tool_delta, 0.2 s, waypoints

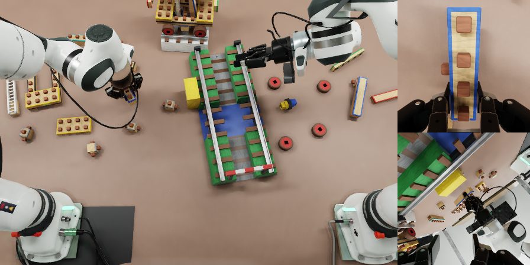R 121 816 559, -93 37 0, -22 -54 -81, 50. L -270 979 518, 0 100 0, 87 0 49, 32. Camera 1035, -1 94 35, 100 1 0

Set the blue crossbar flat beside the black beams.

R500500500500500499501 L503501511499500502468
